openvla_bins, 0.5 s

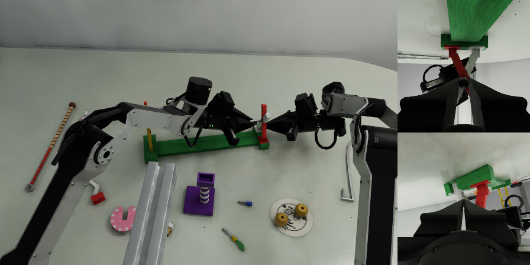R 197 -20 905, -87 9 49, -40 48 -78, 0. L 141 -27 863, 90 8 43, -24 -73 64, 12. Camera 708, 0 -67 -75

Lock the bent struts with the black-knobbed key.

128 129 129 127 129 127 0 130 126 128 128 128 128 0
